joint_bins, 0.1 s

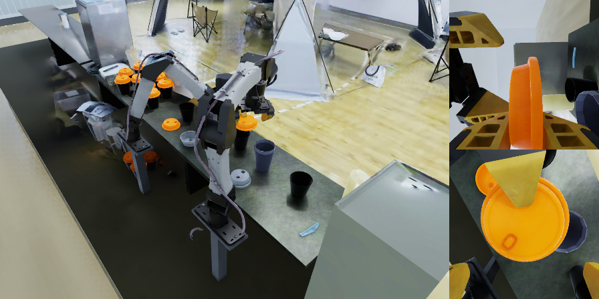R joints 20 84 96 -90 -12 -43, 243 -187 254, 12 27 -96, 90 -44 -1, 93. L joints -41 116 71 45 67 90, 269 -128 222, -31 -95 -1, 0 1 -100, 20. Camera -426 -849 852, 51 60 -62, 77 -64 0

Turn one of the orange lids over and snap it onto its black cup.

128 128 128 128 128 128 255 128 129 130 129 128 128 48
